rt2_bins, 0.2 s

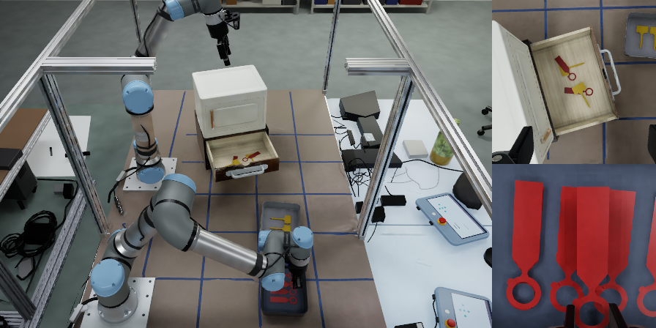R 695 -289 35, 0 0 -100, -4 100 0, 28. L 426 336 692, 26 0 -97, -1 -100 0, 87. Camera 496 -1158 1490, 0 74 -68, 100 0 0

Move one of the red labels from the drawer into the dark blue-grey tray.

0 128 128 128 128 128 128 255 128 128 128 128 128 128 0
